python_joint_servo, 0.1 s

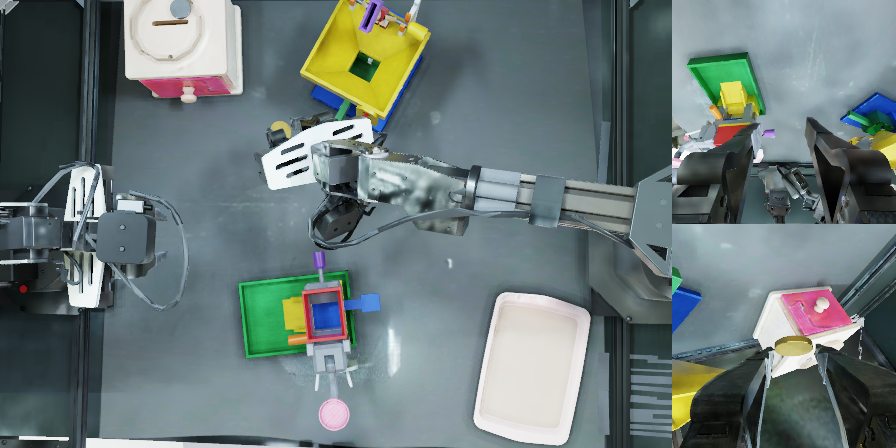R joints -11 21 -3 -25 37 -102, 165 91 159, 35 53 -77, -39 83 40, 29. L joints 4 -43 44 -1 61 4, 19 235 222, 1 -49 -87, 100 1 1, 36. Camera 6 -4 876, 5 3 -100, 1 -100 -3
right.servo_j([-0.191, 0.360, -0.048, -0.442, 0.640, -1.780])
right.gripper.move(0.029)
left.servo_j([0.078, -0.756, 0.762, -0.010, 1.056, 0.062])
left.gripper.move(0.036)

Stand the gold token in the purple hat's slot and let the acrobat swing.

right.servo_j([-0.214, 0.279, 0.006, -0.494, 0.600, -1.569])
right.gripper.move(0.000)
left.gripper.move(0.037)
